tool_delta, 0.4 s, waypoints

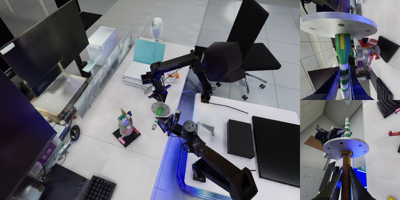R 75 800 602, 22 30 -93, -69 72 7, 18. L 43 778 482, -84 4 54, -6 99 -16, 18. Camera 1023, 0 79 62, 100 0 0

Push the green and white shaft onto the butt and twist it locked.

R511492505505504494482 L528505498499516502482
